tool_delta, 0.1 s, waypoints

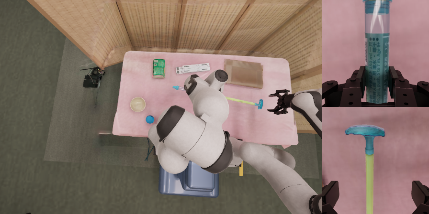R 693 806 137, -18 98 5, -20 2 -98, 85. L 293 921 239, 0 100 1, -21 1 -98, 25. Camera 1023, 0 99 14, 100 0 0

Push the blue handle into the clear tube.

R550501523498501500500 L491505488499500503475
